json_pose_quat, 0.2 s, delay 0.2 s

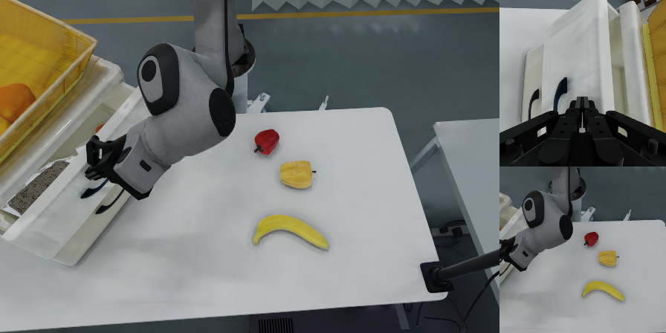R 611 -269 288, -5 -82 -57, -38 -52 77, 1. Camera 931 7 862, -47 5 -88, 9 100 1
{"arm": {"position": [0.611, -0.269, 0.288], "rotation": [0.457, 0.868, -0.182, 0.065], "gripper": 0.001}}

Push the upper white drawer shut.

{"arm": {"position": [0.586, -0.295, 0.284], "rotation": [0.449, 0.876, -0.166, 0.062], "gripper": 0.000}}
